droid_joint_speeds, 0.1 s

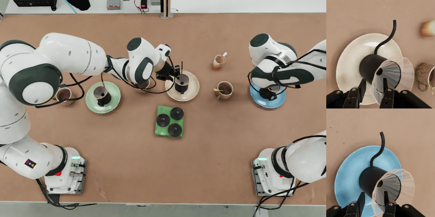R joints 31 2 -18 -145 -35 129 50, 400 -528 109, -8 -50 -86, -13 -85 51, 36. L joints -30 31 -23 -115 -24 166 -31, 427 -37 110, 5 -50 -86, 9 -86 50, 34. Camera -92 12 1041, 35 1 -94, 1 -100 -1

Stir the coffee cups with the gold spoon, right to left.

[0.03, -0.07, 0.03, 0.04, 0.08, -0.12, -0.04, 0.60, 0.05, -0.13, -0.03, -0.08, -0.04, -0.06, 0.01, 0.62]
